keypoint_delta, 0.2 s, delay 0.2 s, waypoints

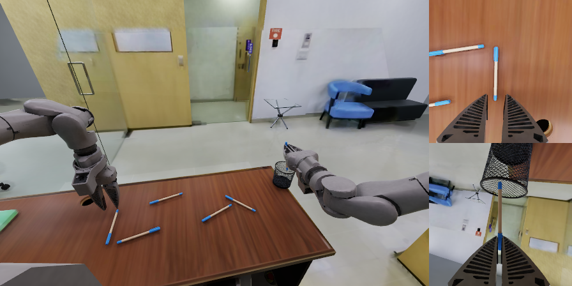R 314 390 631, 2 17 98, -98 18 -1, 7. L -386 527 440, 0 100 1, -98 0 -22, 35. Base. Camera 589, 0 51 86, 100 0 0

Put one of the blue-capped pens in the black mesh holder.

R498534499497505500506504500 L500501501496499497505499500 B500500500
